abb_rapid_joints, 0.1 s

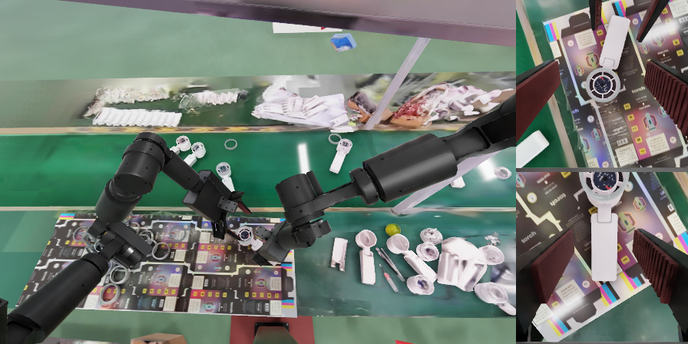R joints 23 83 -10 -92 93 57 58, 275 38 107, 16 23 -96, 82 -57 0, 55. L joints 34 86 -71 -106 -65 114 24, 321 99 162, -14 -42 -89, -94 34 -1, 76. Camera 114 33 810, 52 3 -85, 1 -100 -3
T_ROB_R: MoveAbsJ [22.9,82.8,-10.4,-91.9,93.1,56.8,58.0], vmax, fine, tool0;
T_ROB_R: g_MoveTo 55.2;
T_ROB_L: MoveAbsJ [34.2,86.2,-71.0,-105.8,-65.3,113.7,24.0], vmax, fine, tool0;
T_ROB_L: g_MoveTo 76.0;

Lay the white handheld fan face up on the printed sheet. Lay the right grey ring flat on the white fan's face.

Stop;
